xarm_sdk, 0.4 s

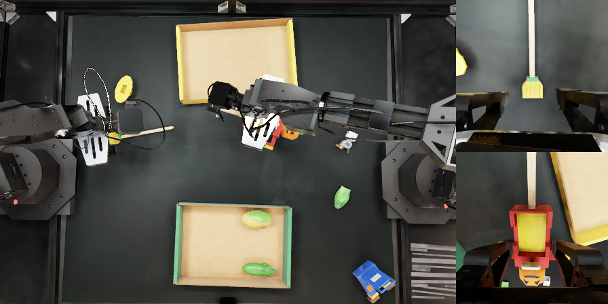R 126 -87 86, -4 -14 -99, 95 -31 1, 51. L 96 284 53, 2 -10 -99, -98 -18 0, 51. Camera 1 3 847, 7 0 -100, 1 -100 0
right.set_servo_cartesian([126.1, -87.4, 86.4, 179.4, 8.4, 71.9])
right.set_gripper_position(646)
left.set_servo_cartesian([95.8, 283.9, 53.2, 180.0, -5.8, -79.6])
left.set_gripper_position(647)

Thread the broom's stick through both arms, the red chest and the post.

right.set_servo_cartesian([126.1, -87.5, 86.6, 179.4, 8.4, 71.9])
right.set_gripper_position(479)
left.set_servo_cartesian([92.8, 289.4, 47.1, 179.9, -4.6, -79.8])
left.set_gripper_position(637)
